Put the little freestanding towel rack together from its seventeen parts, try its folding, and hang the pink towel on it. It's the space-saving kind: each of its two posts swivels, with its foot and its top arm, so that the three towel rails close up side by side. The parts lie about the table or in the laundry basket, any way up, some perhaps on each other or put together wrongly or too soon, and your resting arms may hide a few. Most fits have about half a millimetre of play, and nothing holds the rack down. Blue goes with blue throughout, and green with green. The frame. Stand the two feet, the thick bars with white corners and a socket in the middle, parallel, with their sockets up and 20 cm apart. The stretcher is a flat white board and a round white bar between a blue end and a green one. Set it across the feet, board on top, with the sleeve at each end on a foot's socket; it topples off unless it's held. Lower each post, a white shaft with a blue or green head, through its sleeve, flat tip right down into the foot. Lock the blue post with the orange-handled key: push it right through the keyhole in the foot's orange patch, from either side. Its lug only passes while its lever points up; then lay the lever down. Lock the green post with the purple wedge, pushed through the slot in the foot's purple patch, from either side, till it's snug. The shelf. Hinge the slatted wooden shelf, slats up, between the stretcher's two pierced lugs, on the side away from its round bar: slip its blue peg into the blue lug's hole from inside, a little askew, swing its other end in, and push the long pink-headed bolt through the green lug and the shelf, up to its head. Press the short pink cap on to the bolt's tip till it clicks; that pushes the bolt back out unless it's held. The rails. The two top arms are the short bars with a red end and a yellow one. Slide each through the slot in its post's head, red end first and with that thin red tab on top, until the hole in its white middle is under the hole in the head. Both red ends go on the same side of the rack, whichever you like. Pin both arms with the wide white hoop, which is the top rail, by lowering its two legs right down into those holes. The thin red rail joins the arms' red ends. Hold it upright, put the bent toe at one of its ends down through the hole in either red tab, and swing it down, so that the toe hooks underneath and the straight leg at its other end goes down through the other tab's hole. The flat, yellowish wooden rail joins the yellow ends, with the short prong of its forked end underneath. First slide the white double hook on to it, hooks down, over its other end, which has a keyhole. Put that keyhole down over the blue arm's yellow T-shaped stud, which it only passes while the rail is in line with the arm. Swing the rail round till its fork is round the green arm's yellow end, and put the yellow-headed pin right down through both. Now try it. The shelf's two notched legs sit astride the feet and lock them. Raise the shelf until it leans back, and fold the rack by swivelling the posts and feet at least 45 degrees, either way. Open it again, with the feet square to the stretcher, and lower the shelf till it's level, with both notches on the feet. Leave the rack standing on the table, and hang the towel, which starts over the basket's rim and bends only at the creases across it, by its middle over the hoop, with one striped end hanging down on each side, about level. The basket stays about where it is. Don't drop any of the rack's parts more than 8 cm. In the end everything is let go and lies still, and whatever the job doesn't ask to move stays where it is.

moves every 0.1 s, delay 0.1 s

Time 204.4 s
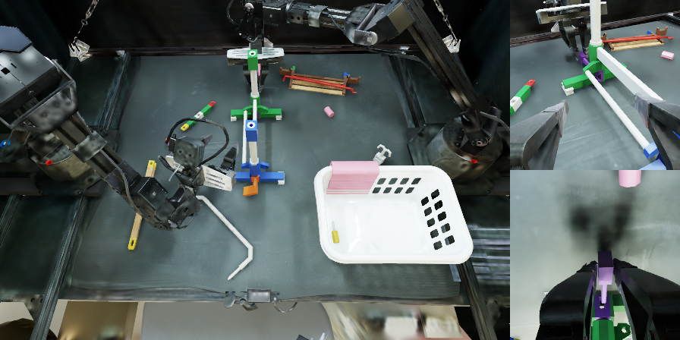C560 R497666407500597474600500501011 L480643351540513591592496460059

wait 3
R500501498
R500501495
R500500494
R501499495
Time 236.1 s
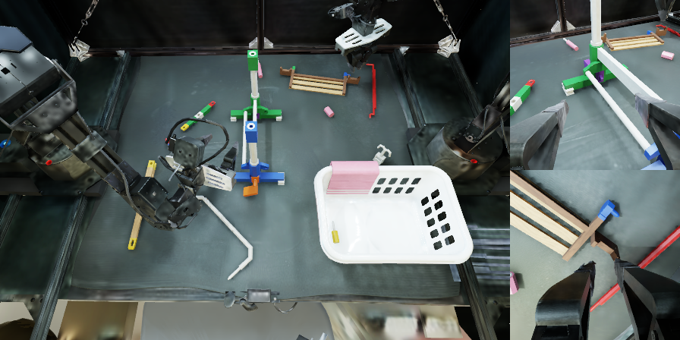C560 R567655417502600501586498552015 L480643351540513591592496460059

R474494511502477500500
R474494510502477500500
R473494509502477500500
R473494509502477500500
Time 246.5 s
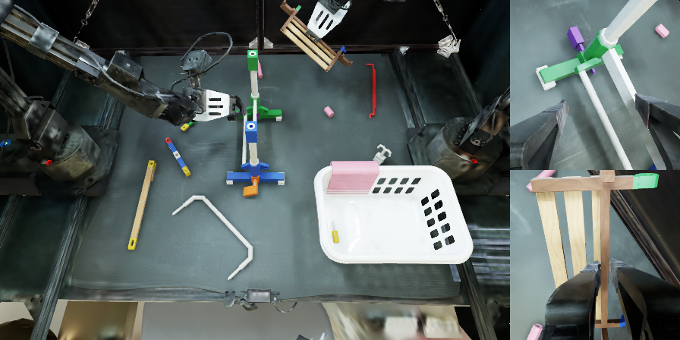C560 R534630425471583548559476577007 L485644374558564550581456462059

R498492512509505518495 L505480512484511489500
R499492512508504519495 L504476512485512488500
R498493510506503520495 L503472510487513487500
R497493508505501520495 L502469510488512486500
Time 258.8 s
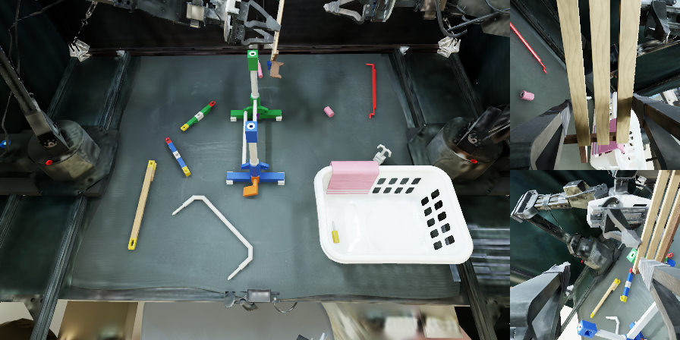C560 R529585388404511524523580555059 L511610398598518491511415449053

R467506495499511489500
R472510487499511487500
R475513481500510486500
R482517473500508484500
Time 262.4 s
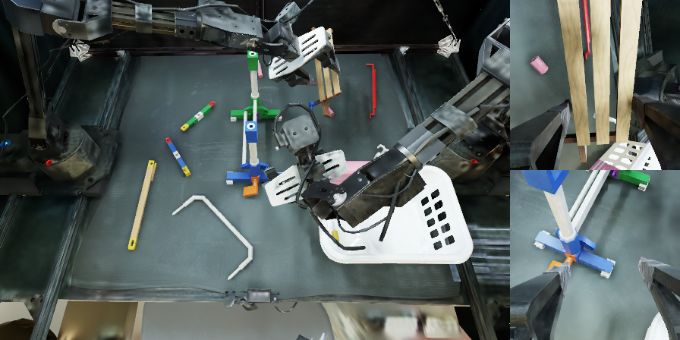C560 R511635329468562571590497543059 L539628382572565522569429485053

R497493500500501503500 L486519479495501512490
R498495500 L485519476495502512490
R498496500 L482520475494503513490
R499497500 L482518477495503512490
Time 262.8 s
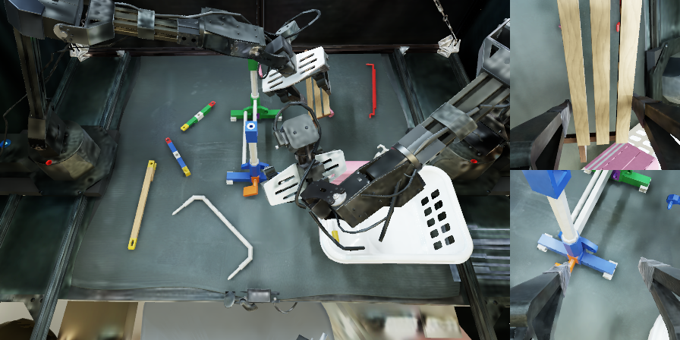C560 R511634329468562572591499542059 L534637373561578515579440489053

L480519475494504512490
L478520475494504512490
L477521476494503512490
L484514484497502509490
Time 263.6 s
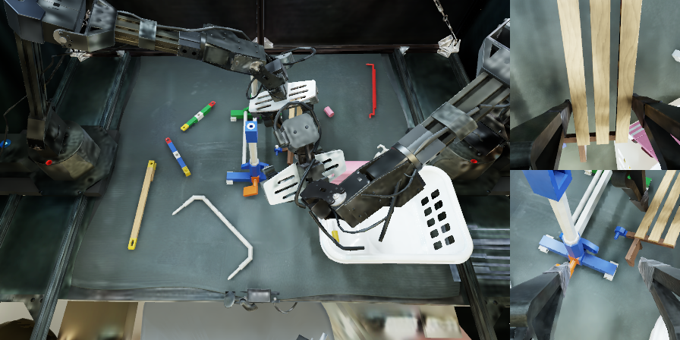C560 R511634329467561572591499542059 L523649360544590501590457490053

L489506499500501501490
L491503499
L492500499
L493499500500500500490
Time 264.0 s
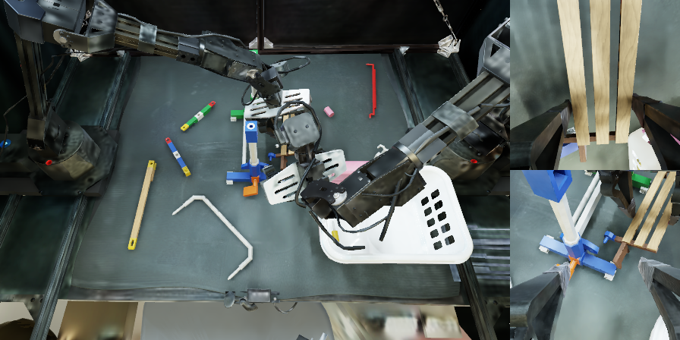C560 R511634329467561572591499542059 L520653359541591500591459490053

L493497499
L493498499
L494497500
L495497500
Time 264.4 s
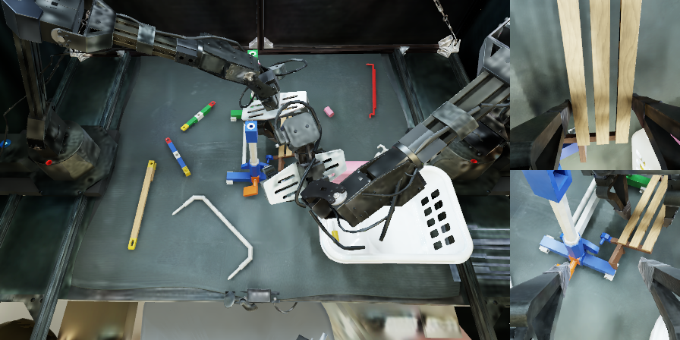C560 R511634329467561572591499542059 L519654359541591499591459491053

L495496500
L496496501
L498497500
L499497501
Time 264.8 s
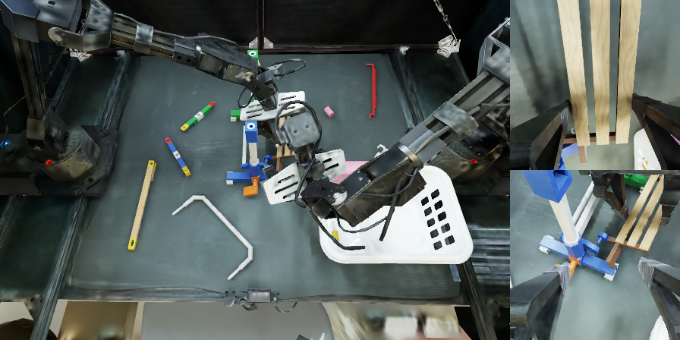C560 R511634329467561572591499542059 L518654359541591500591459490053

L499497500
L500497501
L500497501
L501499501
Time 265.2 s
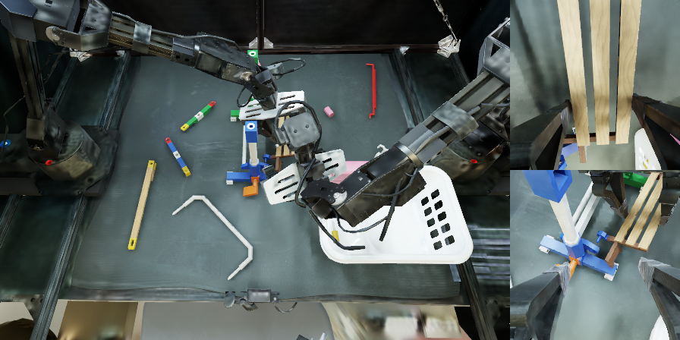C560 R511634329467561572591500542059 L517654359541591500591459490053

L500500501
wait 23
L500500497500500501490
L501500494500500502490
L501500493
L501501492
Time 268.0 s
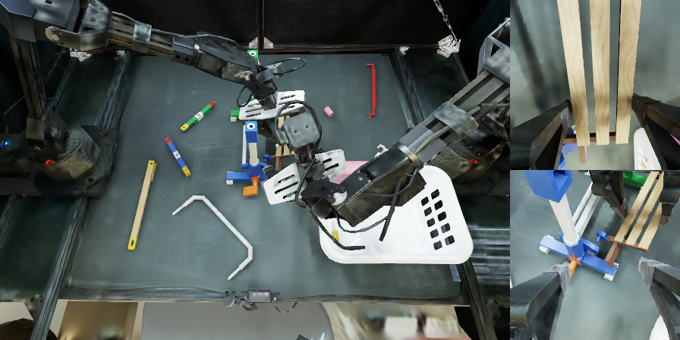C560 R511634329467561572591500542059 L517653358540591500591460490053

L501503493
L500502494
L500503494
L500503493
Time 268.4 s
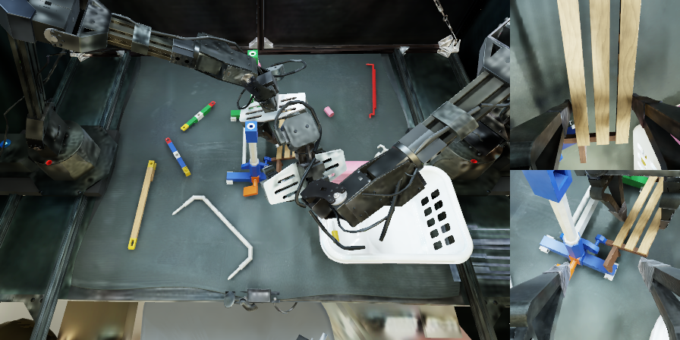C560 R511634329467561572591500542059 L518653356540592500591460490053

L500503493
L500503494
L499503495
L500502495
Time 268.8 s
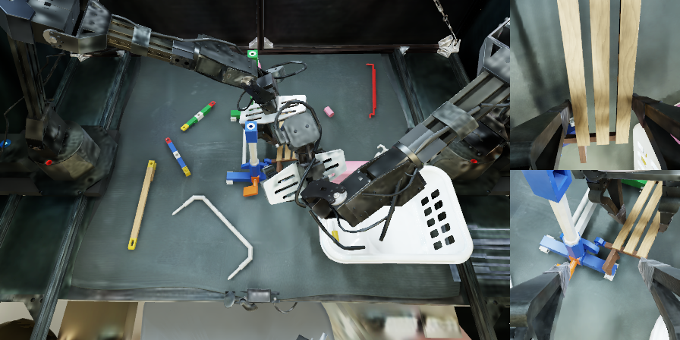C560 R511634329467561572591500542059 L518653355540592500591460490053

L500503496
L500503496
L500503497
L500502496
L500503497
L500502498
L499503499
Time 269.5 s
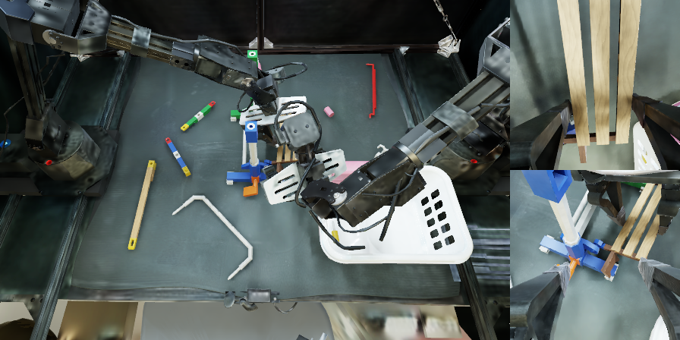C560 R511634329467561572591500542059 L518653354540592500591460490053

L499502500
L499503500
L499502501
L499502500
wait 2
L500501501500498500490
L499502500
L498501501499496500490
L497502502498494500490
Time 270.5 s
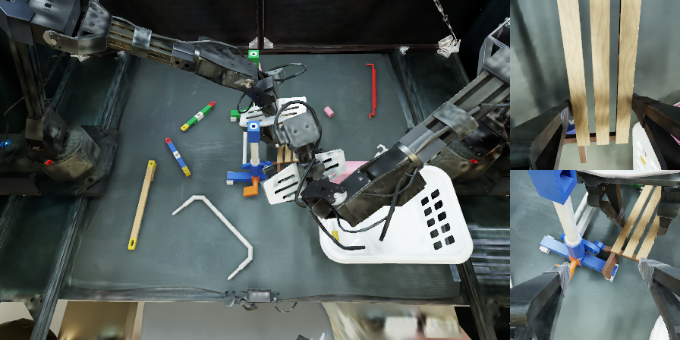C560 R511634329467561572591500542059 L518654354540592501591460492053

L497502503497494502490
L497502503497495503490
L498504502498497507490
L500505502500498511490
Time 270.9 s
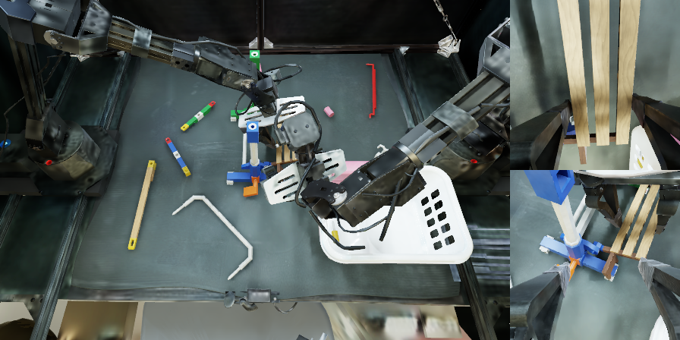C560 R511634329467561572591500542059 L517655354538593500593462498053

L501506501500499514490
L502506501501500514490
L501505501501500514490
L501505501501500513490
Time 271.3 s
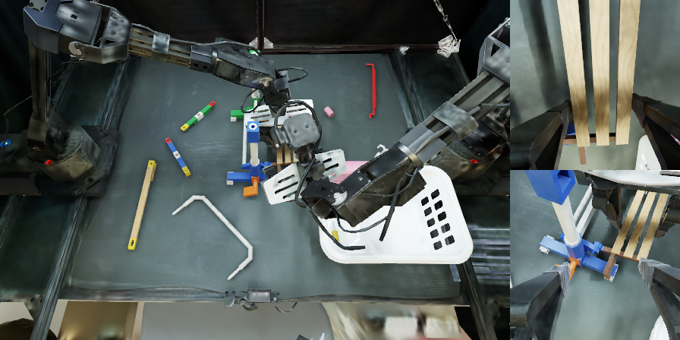C560 R511634329467561572591500542059 L517657355523597500597477500053

L500506500501500513490
L500505500501500513490
L500503500500500509490
L499502501500499505490
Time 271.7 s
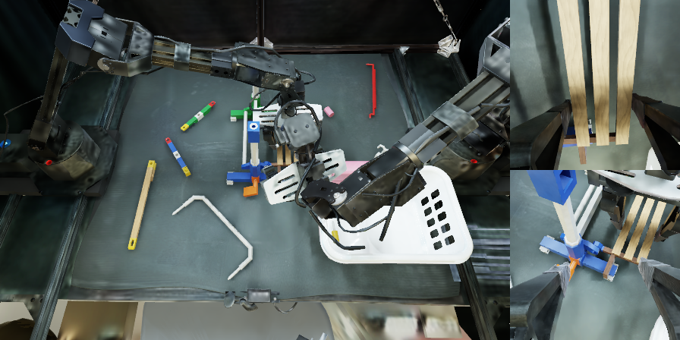C560 R511634329467561572591500542059 L517659355508600501600492499053

hold
hold
hold
hold
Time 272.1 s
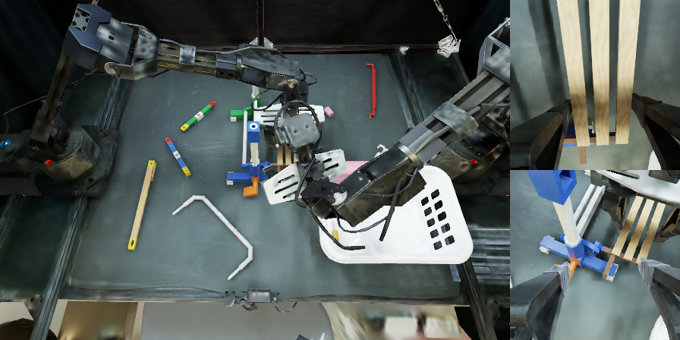C560 R511634329467561572591500542059 L517659355505600501600495499053

L500499500500499500514
L500499500500500500508
L500500500500500500506
hold
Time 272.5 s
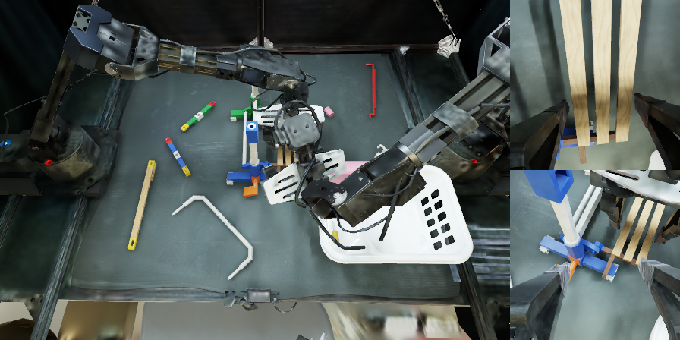C560 R511634329467561572591500542059 L517659355504600501600496500059

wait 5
L500494500
L500489500
L500485499
L501480499
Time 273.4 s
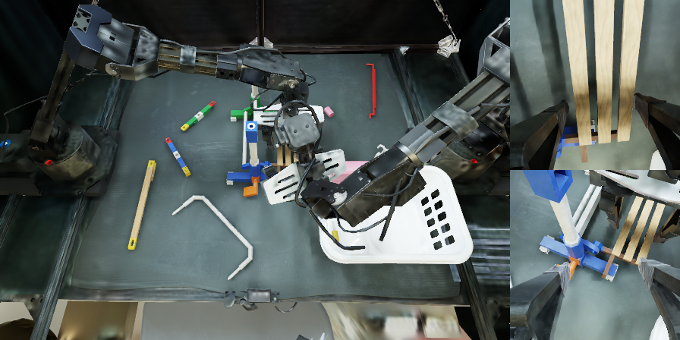C560 R511634329467561572591500542059 L517659355503600501600497500059

L501478500
L501475500
L501481500
L502486500
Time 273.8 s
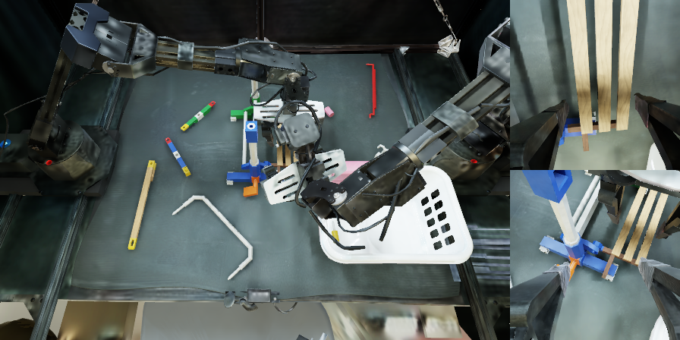C560 R511634329467561572591500542059 L516655355503600501600497500059

L502489500
L503490500
L503490500
L502492500
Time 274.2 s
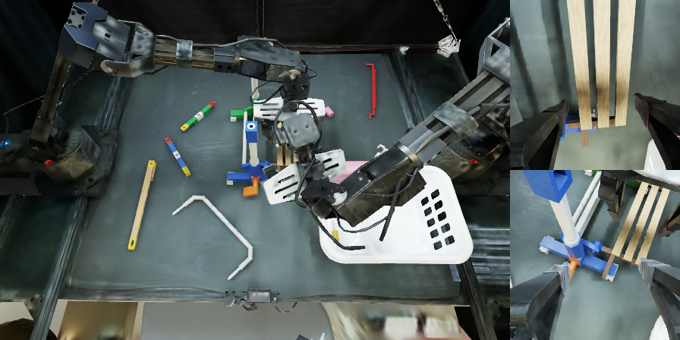C560 R511634329467561572591500542059 L516653355503600501600497500059

L501496500
hold
hold
hold
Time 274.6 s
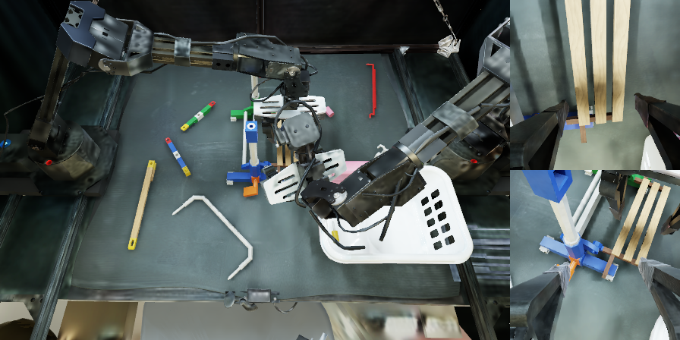C560 R511634329467561572591500542059 L517652355504600501600496500059

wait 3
L500487501500501500500
L499474501500502499500
L505468509501509496500
L510470516503515493500
L513475523504518491500
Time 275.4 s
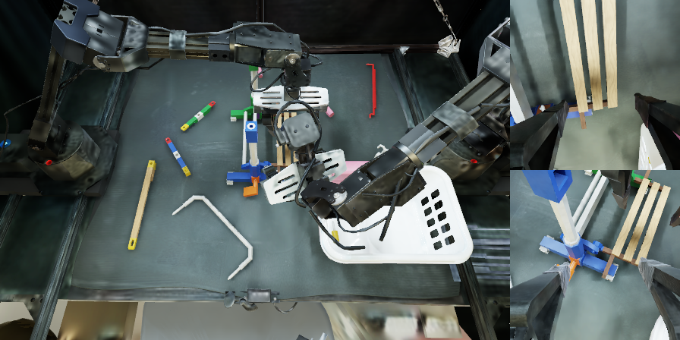C560 R511634329467561572591500542059 L518644355508600501599493492059

L513478527505518491500
L514479528506518490487
L514479527507519490487
L513478527508519490492
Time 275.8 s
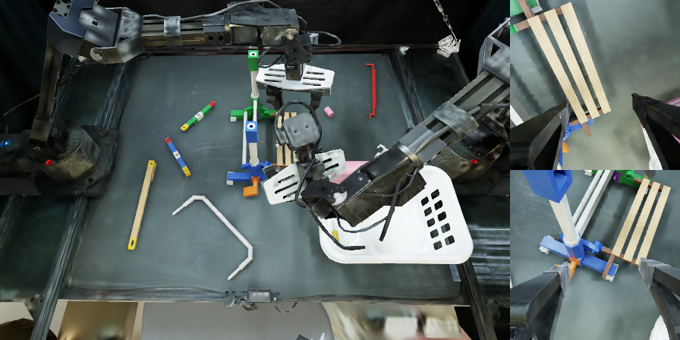C560 R511634329467561572591500542059 L522636363518598503593484468051

L513479528508518491500
L512478529509517491500
L511478529510517491500
L511476529511517491500
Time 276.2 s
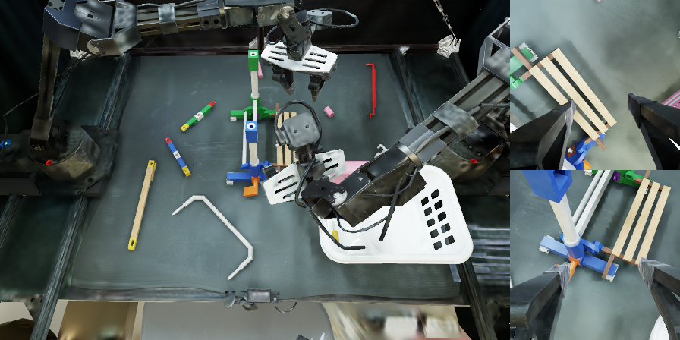C560 R511634329467561572591500542059 L526630371530595507581479445047

L510477529511517492500
L509479530512517493500
L508480532513517494500
L506483532513517495500
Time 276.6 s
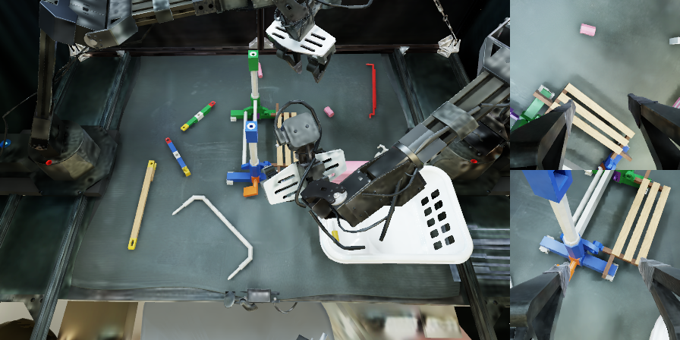C560 R511634329467561572591500542059 L529623380539591511564482425047

L505486532513517496500
L504490532514517497500
L503492533514517498500
L501496532514517500500
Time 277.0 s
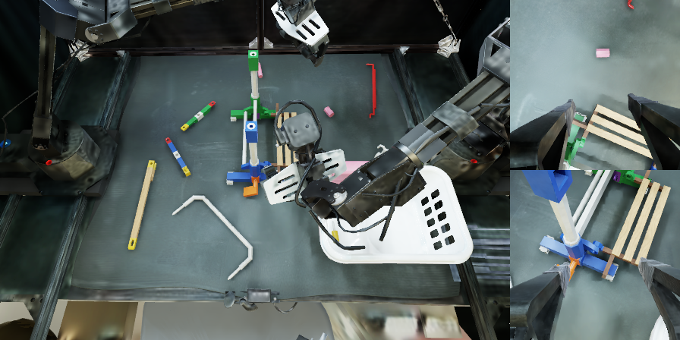C560 R511634329467561572591500542059 L530619390545588516544494410047

L499500533514516502500
L498507534514516503500
L498513533513516505500
L495522533512516507500
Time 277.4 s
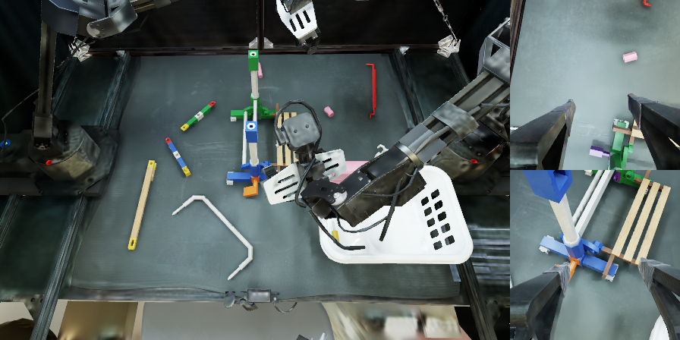C560 R511634329467561572591500542059 L529618400547586521523511403047

L494531532511516509500
L492536531510515511500
L489541530509515512500
L487542527508516513500
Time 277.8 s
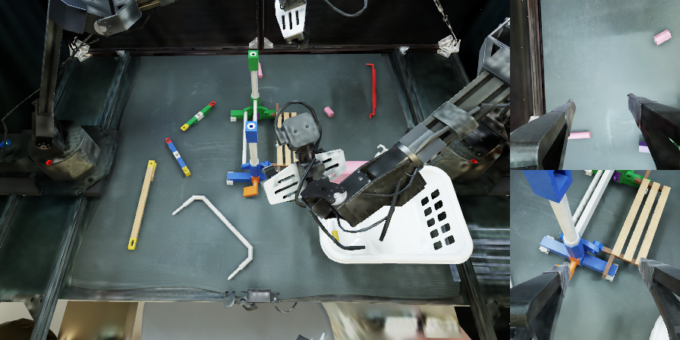C560 R511634329467561572591500542059 L527623411544586524500527404047

L487540525508516513500
L485540523507516514500
L485537520506516514500
L484536517505516514500
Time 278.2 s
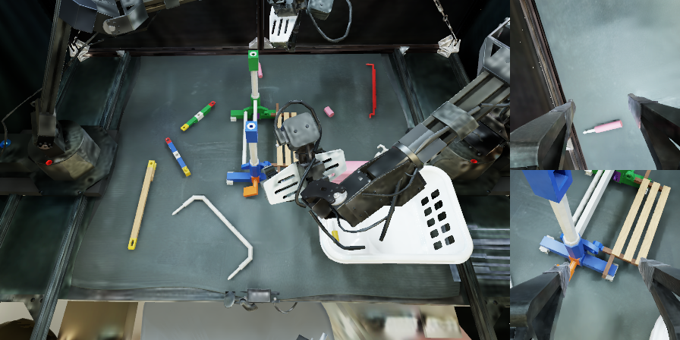C560 R511634329467561572591500542059 L522631419537589525475536410047

L484534516504517514500
L483533514504517514500
L482530513503517514500
L482528510502517514500
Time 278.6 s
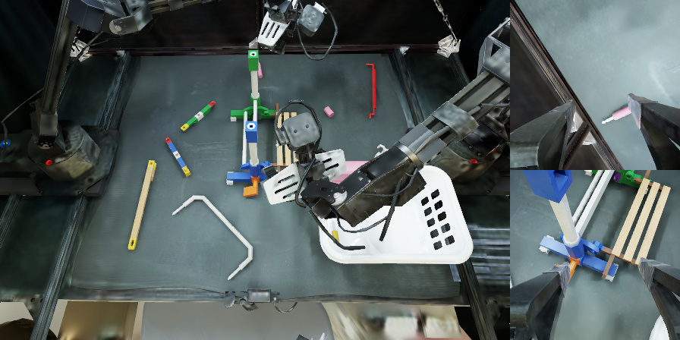C560 R511634329467561572591500542059 L518638424530592525451537421047

L483527508502517515500
L483525506501517514500
L484521505501517514500
L484518505500517513500
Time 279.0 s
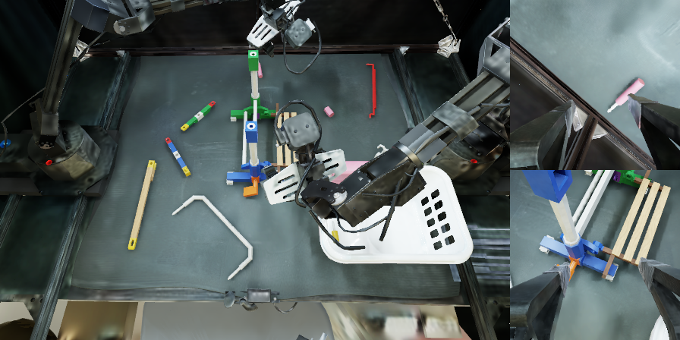C560 R511634329467561572591500542059 L512642426520595523428530437047

L485518503500518513500
L485516503499518513500
L485515502499518513500
L489514502498511509500
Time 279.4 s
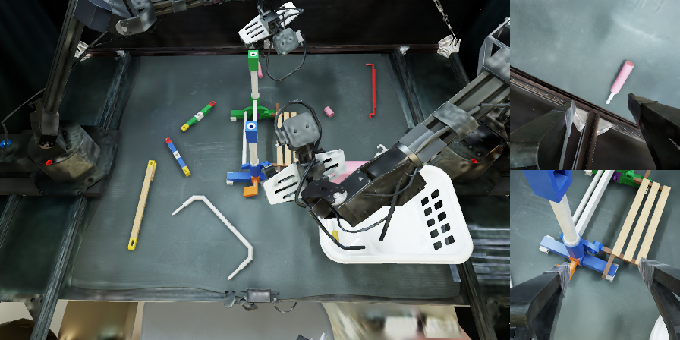C560 R511634329467561572591500542059 L508645426511597520412519457047

L490513502498510508500
L490513502498511508500
L489513502498511508500
L489513502498511508500
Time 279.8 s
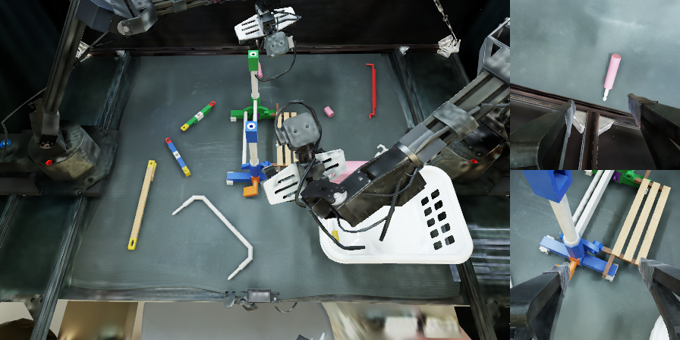C560 R511634329467561572591500542059 L505645426506598518405511471047

L489513502497511508500
L488514501497512509500
L492513501497507506500
L495513501498503504500
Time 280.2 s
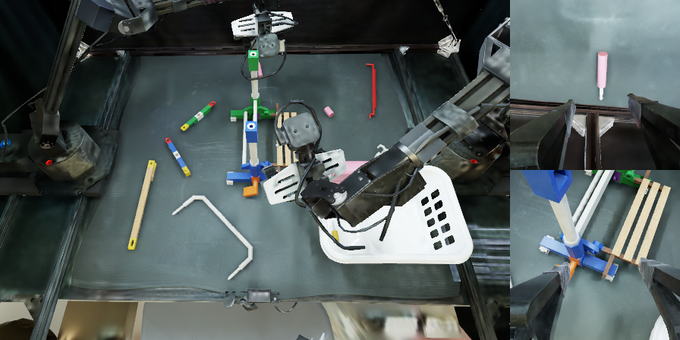C560 R511634329467561572591500542059 L502646426501599516401503485047

L497512501499501503500
L498511502
L497512501
L498511501
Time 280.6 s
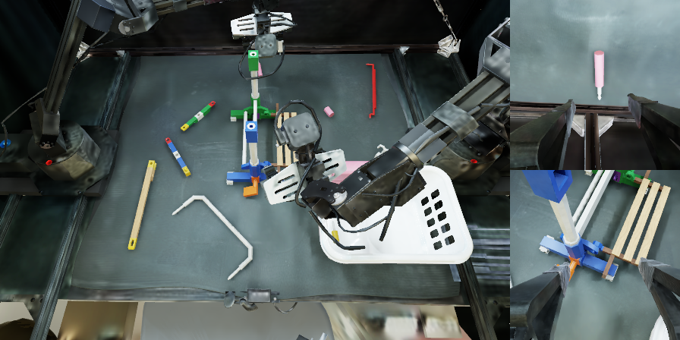C560 R511634329467561572591500542059 L501647427500599516401502486047

L498509500
L498505501
L499503500
hold
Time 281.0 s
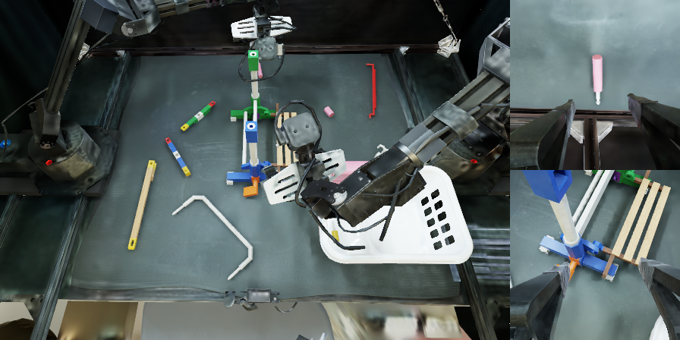C560 R511634329467561572591500542059 L501649427498599516401500486047

hold
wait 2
L500515502500500500488
L500528503499500500488
L498532503499500500493
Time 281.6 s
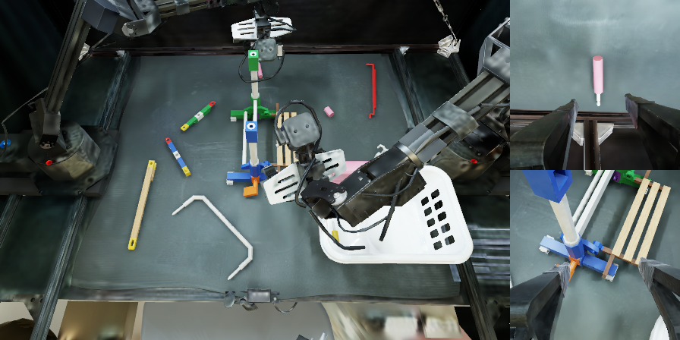C560 R511634329467561572591500542059 L501651427498599515401500487039

L498528503
L499523501
L499520501
L499517500
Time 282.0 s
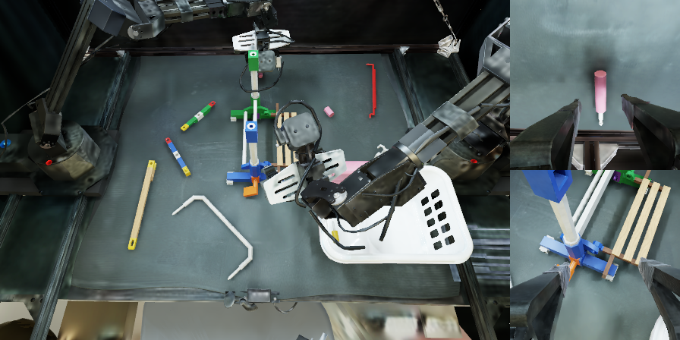C560 R511634329467561572591500542059 L501660428499599515401501487035

L499514500
L499509500
L499508500
L499508500
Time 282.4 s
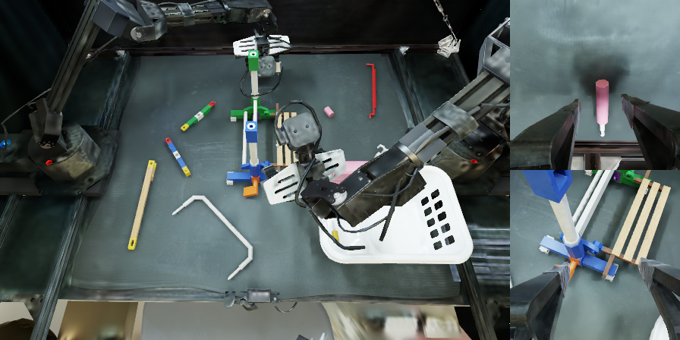C560 R511634329467561572591500542059 L501664429499599515401501487035

L498510500
L498511501
L498508501
L498505500
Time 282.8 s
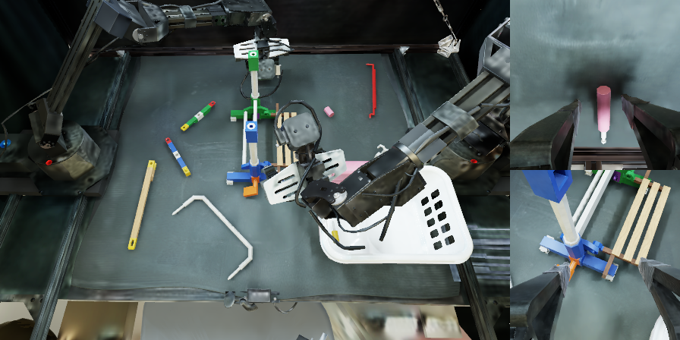C560 R511634329467561572591500542059 L501667429499599514401501487035

L499502499
L498502499
L498502499
L498502499
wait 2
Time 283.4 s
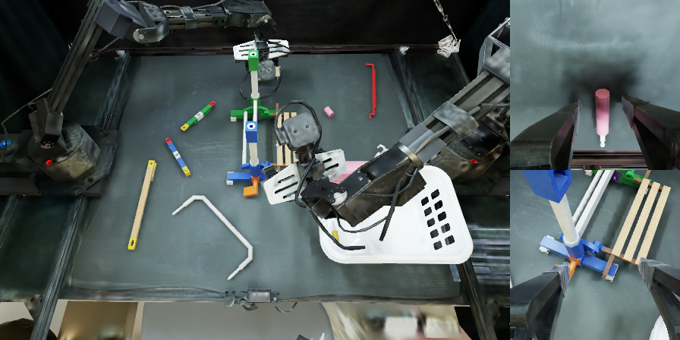C560 R511634329467561572591500542059 L500668429498599514401500487035

hold
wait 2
L501499500500501500466
L501500500500501500466
L501500500500501500480
